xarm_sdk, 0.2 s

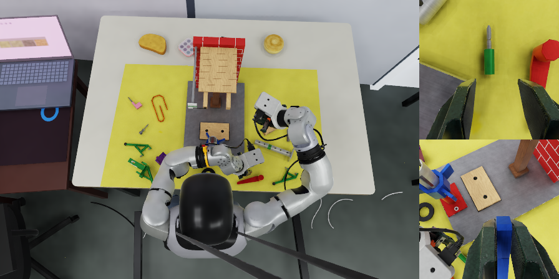R 314 -154 221, 32 57 -76, 87 -48 0, 10. L 199 -147 38, 15 -46 -87, -94 -33 1, 38. Camera -5 0 1024, 30 -1 -96, 0 -100 1
right.set_servo_cartesian([314.1, -154.0, 221.2, -179.9, -40.8, 61.0])
right.set_gripper_position(106)
left.set_servo_cartesian([198.6, -147.0, 37.6, 179.2, -29.0, -70.2])
left.set_gripper_position(402)

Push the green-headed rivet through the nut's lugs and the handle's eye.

right.set_servo_cartesian([314.1, -154.1, 221.1, -179.9, -40.8, 60.9])
right.set_gripper_position(0)
left.set_servo_cartesian([202.7, -148.9, 42.5, 179.3, -29.9, -69.8])
left.set_gripper_position(408)
